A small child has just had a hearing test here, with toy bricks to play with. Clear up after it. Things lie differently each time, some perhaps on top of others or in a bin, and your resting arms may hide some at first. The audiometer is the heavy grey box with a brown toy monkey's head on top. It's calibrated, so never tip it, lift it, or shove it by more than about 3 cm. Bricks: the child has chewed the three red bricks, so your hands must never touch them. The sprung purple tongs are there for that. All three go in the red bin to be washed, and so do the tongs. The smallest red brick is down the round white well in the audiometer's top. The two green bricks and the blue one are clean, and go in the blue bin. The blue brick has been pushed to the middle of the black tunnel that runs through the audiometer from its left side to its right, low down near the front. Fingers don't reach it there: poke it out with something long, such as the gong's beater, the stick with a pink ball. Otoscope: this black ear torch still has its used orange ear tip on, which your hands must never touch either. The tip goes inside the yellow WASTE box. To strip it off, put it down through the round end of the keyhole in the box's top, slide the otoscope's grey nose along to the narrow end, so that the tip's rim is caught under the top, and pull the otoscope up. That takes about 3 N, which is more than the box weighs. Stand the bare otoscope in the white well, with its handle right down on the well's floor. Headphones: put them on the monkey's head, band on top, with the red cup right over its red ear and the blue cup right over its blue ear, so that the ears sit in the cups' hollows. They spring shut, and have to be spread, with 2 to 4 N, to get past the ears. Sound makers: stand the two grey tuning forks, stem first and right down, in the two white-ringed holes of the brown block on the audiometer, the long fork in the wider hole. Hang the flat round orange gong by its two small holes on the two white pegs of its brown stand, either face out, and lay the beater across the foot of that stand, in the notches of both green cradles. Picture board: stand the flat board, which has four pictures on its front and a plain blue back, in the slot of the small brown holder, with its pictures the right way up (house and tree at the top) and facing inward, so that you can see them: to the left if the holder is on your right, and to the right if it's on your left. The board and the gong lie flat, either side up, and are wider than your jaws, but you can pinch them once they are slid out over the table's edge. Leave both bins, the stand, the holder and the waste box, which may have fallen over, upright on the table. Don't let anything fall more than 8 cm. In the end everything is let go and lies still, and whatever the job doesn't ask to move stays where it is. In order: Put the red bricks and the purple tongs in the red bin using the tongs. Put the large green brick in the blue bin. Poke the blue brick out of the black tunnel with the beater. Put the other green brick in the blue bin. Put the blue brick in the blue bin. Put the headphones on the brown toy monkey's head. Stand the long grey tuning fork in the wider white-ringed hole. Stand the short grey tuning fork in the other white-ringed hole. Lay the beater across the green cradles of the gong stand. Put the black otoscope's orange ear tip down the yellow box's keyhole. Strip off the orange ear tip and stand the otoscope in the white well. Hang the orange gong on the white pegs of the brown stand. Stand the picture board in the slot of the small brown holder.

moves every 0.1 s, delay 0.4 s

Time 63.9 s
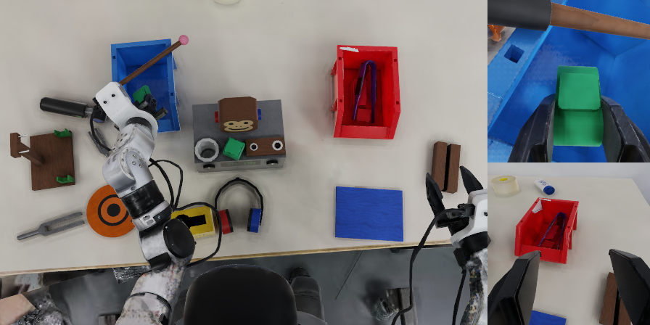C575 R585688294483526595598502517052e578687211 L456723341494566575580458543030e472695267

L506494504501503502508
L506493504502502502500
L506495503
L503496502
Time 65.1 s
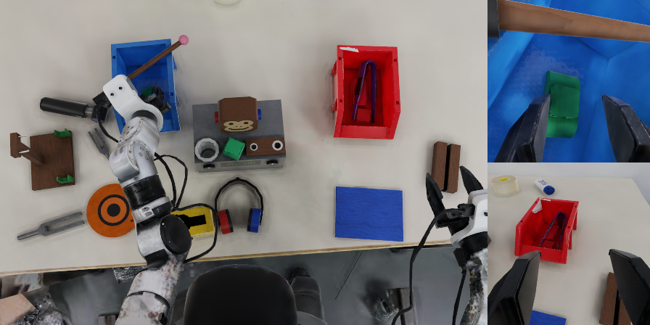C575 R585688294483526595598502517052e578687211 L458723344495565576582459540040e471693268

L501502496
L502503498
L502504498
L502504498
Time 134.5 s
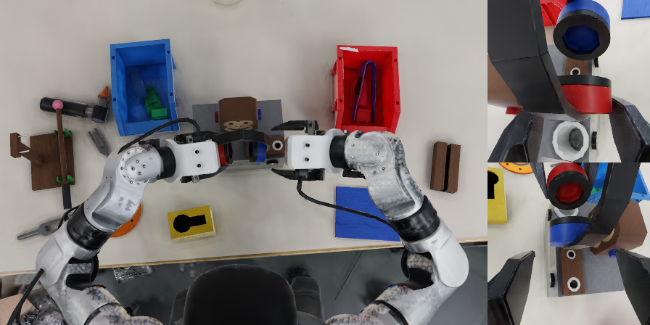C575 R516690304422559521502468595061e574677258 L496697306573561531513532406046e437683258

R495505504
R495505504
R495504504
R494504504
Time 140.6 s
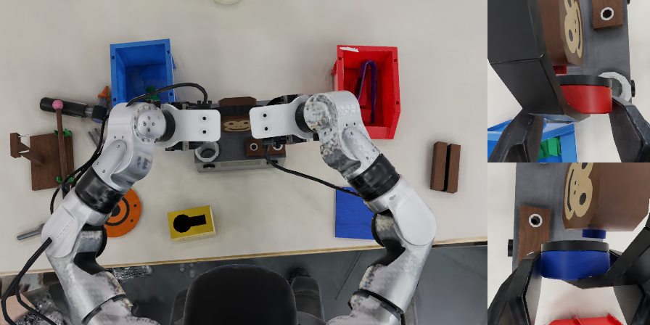C575 R516698320454586524488467594046e561668270 L487699317547584526499530405046e443671267

R502504506 L498504507
R502504506 L499504507
R502505507 L499504507
R502505506 L498503506
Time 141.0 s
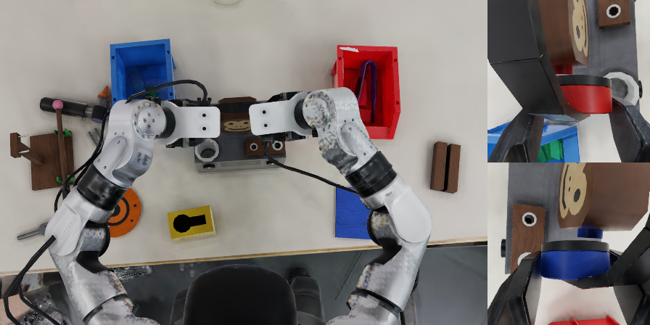C575 R516700321454586524488468594046e559668271 L487701319547584526499530405046e444672268

R502504506 L498503506
R503504507 L499503507
R502503506 L499502506
R503502504 L498501504
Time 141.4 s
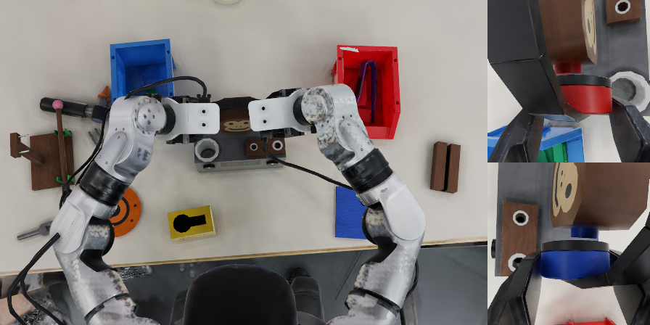C575 R516701323455586524488468594046e557669272 L486703321548584526499530405046e446673268

R503501502 L498499502
R502500501 L499499502
R502500501
R502500501
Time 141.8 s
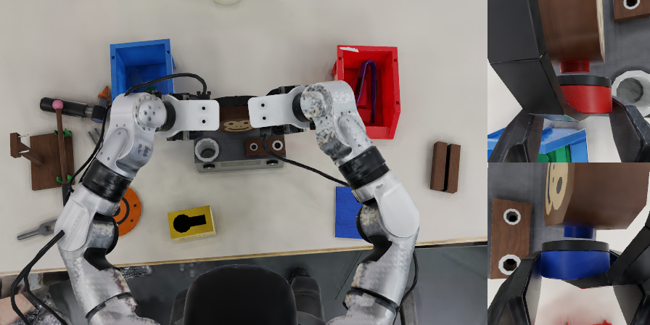C575 R516702325454586524488468594046e556669273 L486704323548584526499530405046e447673269

R502500500
hold
hold
hold
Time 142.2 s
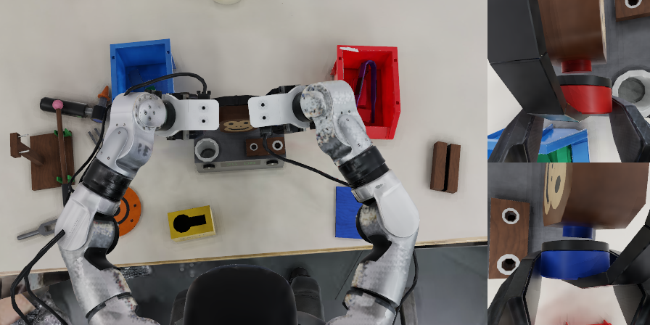C575 R516702325455586524488468594046e556669273 L486704323548584526499531405046e447673269

R500501501500502503490 L502499500500499496490
R498502501500502506490 L505499500500499492490
R495503500499502510490 L507499500500498488490
R493501500499501512490 L508498501501499487490
R493500501499501512490 L508497502501499487490
R493499501499501513490 L509496502501499487490
R496499501499502509490 L508496502501499490490
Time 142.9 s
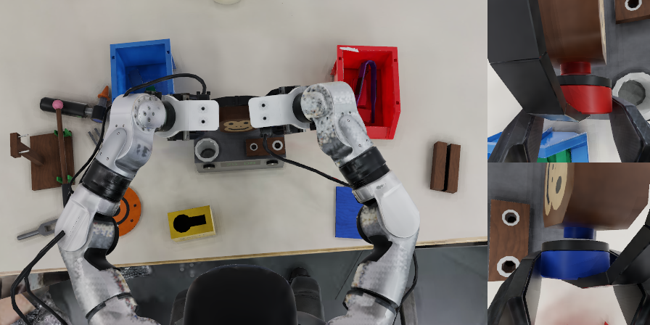C575 R515703325452585524489467594046e556670272 L487705323551582527500531405046e447674269

R498499501500502506490 L507496502501499493490
R499500501500502503514 L507496502501499495514
R499500501500502503511 L507496502501499496511
R499499501500501502507 L507497499500501497507
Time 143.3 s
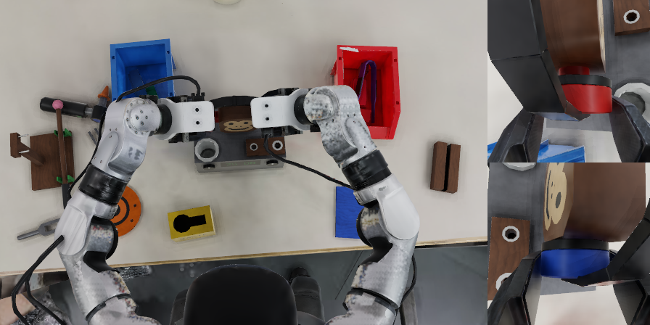C575 R513703325443579523492467594046e557672272 L488705323560576527504531405046e446677268

R495497501 L507499497499502498500
R495497500 L506499497
R496498500 L504500498
R497499500 L503500498
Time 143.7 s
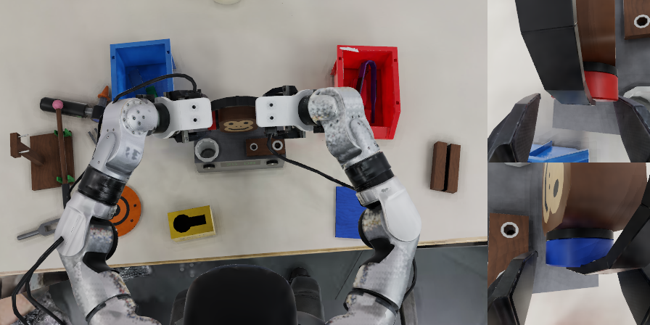C575 R514704325442578524495468595056e557673271 L488704325561573530508532406056e446677267

hold
R499491499 L499492498
R500483500 L495485497
R500477500 L493479497
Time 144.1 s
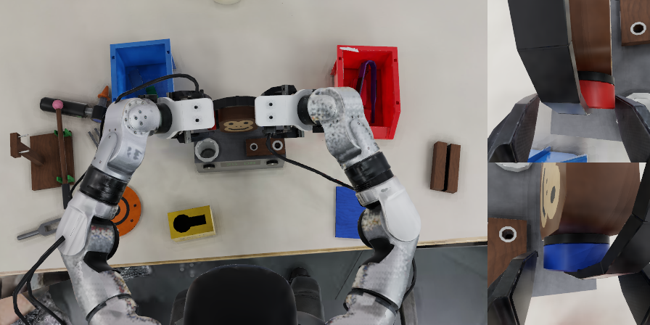C575 R513704326441577524496467594056e557673271 L490704324563572529508532405056e446677268

R500476500 L494476498
R501476500 L494477497
R501476500 L494477497
R501485500 L495485498
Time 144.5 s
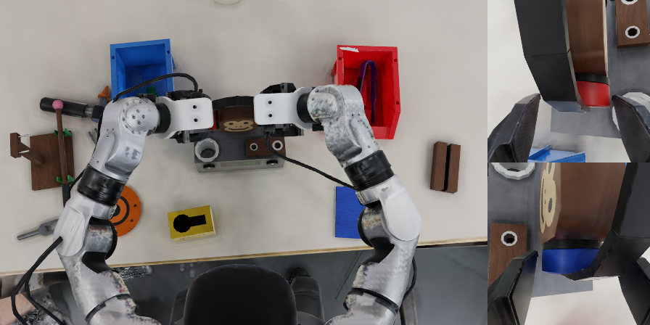C575 R513700325440577524496467594056e557671272 L489701323563572528507531405056e445676268

R503494500 L498493500
R503499500 L499499500
R502499500 L499499501
L499499501
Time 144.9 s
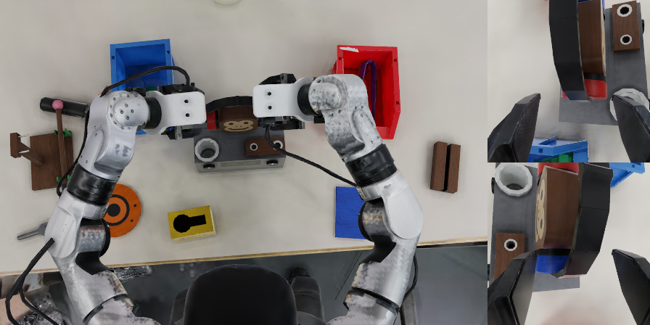C575 R512692325440576524495467594056e556667272 L487693322563572529507531405056e444673267

L498499501
L498499501
hold
hold
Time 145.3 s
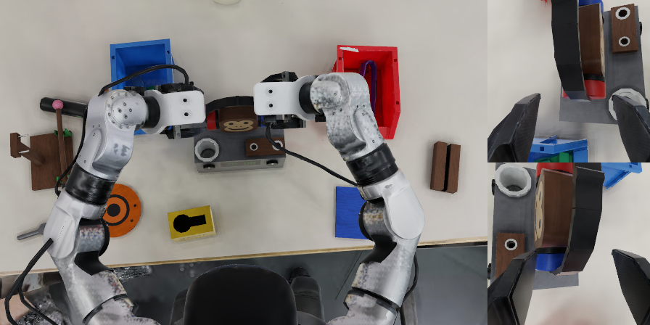C575 R513691325440577524496467594056e558667272 L487692322563572528507531405056e443672267

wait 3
R524495491501508513500 L480508489496495491500
R547490481503517525500 L460515478493490483500
R558489474509522530500 L451519470493489481500
R548484473516520529500 L457513470498492482500
R550481475521520523500 L456512472501494488486
R553478477523521518500 L454514473503496492486
R555476478523522510500 L452515474503498499492
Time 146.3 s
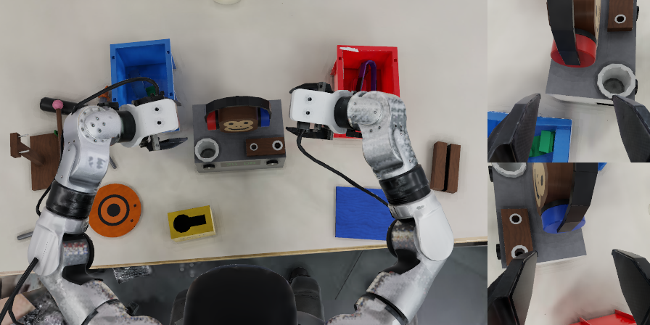C575 R527693322435567535517468593056e569671262 L475698317567568530520522405056e436676260

R558475479522522504500 L449518474502498503500
R560474478521524497500e500501446 L447520474500499508500
R563475477519526493500e494509448 L446523473498499512500
R566480473515528489500 L443525471493498517500
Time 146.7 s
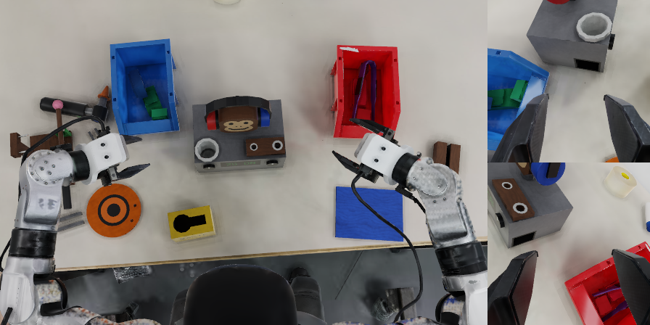C575 R550696311437545563551463578056e583674236 L458706306572561534531516406043e428679245

R567485470511529487500 L441526468489498521500
R543490479507519490500 L441523465483497525500
R520494491503509494500 L441521461478496529500
R505497498501502497500 L446515459474495532500
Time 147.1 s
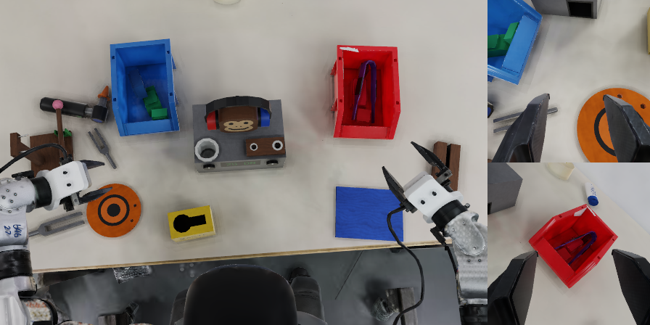C575 R572691301461531587571450550056e584674217 L440713297565568535531518407042e425678238

R505502497 L450510458473494533500
R504503497 L469507470481496521500
R504503497 L486507483490498510500
R504503497 L495506491495499503500
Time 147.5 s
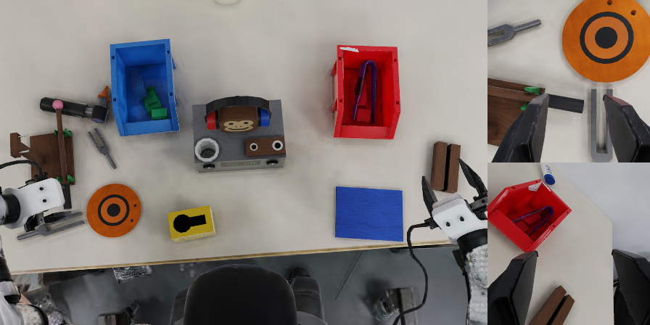C575 R584688295482525595574440530056e581676207 L420719287540589523530511405042e424674236

R503501498 L497505493496499502500
R502501499 L496504493497499501500
L497504493497499501500
L497503495
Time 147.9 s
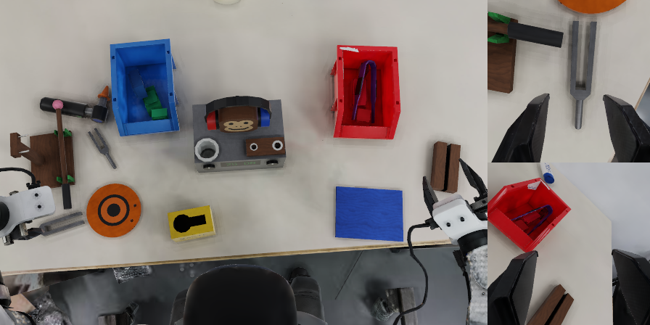C575 R585688295482526595574439530056e581676207 L411720279518598507532501405042e424669235

L498501497
L498500499
hold
L500512499
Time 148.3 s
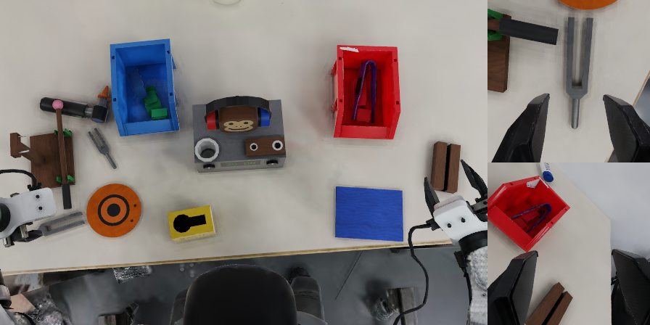C575 R585688295483526595573439530056e581676207 L410720278517598505532499405042e424669235

L501523498
L501527498
L501524499
L500520500
L501519501
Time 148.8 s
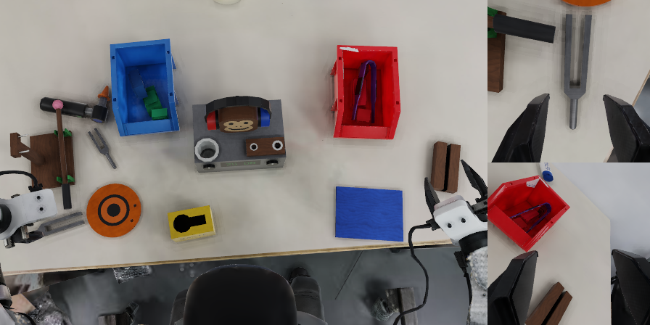C575 R586688295483526595573439530056e581676207 L410723278517598505533499406042e424669235

L500511501
L500505500
L500501500499500501468
L501501501500500500468
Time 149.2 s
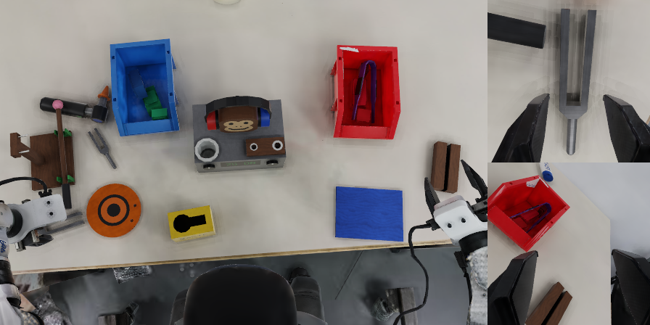C575 R586688295483526595573439530056e581676207 L411731277517598505533499406042e424674236

L501501501500500500482
L502501501500501500488
L502501500500501500488
L501500500500500500488
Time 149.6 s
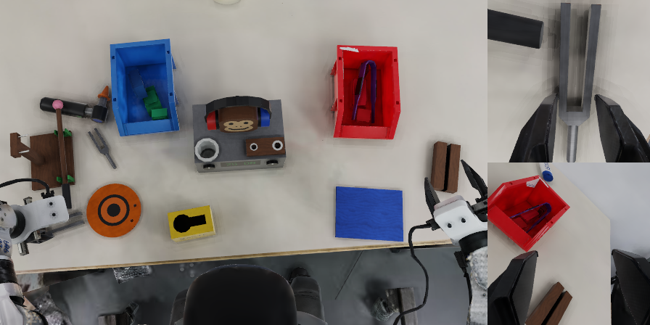C575 R586688295483526595573439530056e581676207 L411733277516599504533499406026e424675236

L501488500
L500475499
L501466500
L503463503
